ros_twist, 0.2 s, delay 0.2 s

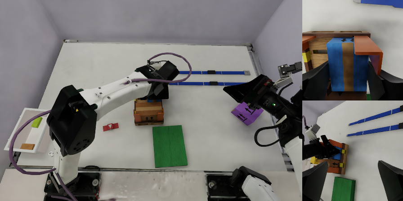R 300 -286 215, 83 47 -29, 19 -73 -65, 91. L 357 1 71, 50 5 -87, 8 -100 -1, 59. Camera 9 3 706, 45 1 -89, 2 -100 -1

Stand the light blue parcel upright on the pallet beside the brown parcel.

right_twist: {linear: {x: 0.000, y: 0.000, z: 0.000}, angular: {x: 0.00, y: 0.00, z: 0.00}}
right_gripper: {position: 0.092}
left_twist: {linear: {x: -0.005, y: 0.003, z: 0.014}, angular: {x: 0.05, y: 0.03, z: -0.03}}
left_gripper: {position: 0.048}
